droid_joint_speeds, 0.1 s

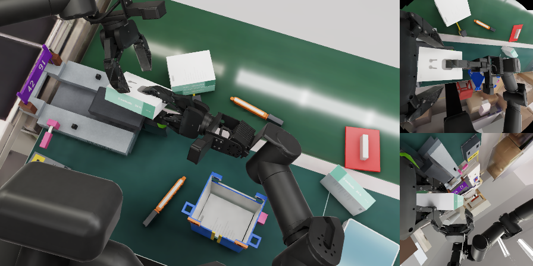R joints -39 -39 60 -80 0 -49 19, 418 53 236, 8 100 -1, 61 -4 79, 36. L joints 71 151 66 -79 64 39 -80, 426 69 260, -50 -45 -74, -85 7 53, 108. Camera 51 -217 1200, 32 11 -94, 34 -94 0

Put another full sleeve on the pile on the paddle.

[-0.06, -0.06, 0.16, -0.15, -0.76, 0.37, 0.53, 0.71, -0.16, -0.35, 0.05, -0.59, 0.04, 0.03, 0.62, 0.00]
